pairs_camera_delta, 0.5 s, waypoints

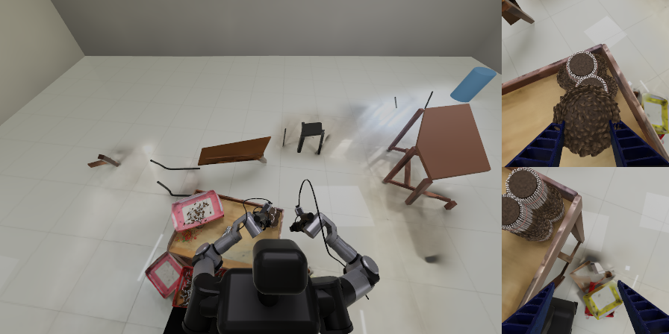R 294 372 1215, -12 26 96, 96 -20 17, 83. L 95 327 1239, 36 9 93, 80 48 -36, 50. Camera 1333, 1 -62 -79

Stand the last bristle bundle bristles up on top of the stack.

R: position x=+0 y=+0 z=+0 rotation rx=+0.0 ry=+0.0 rz=-0.1 grip=+1 | L: position x=+35 y=-30 z=+44 rotation rx=+0.0 ry=+0.1 rz=+0.0 grip=-13
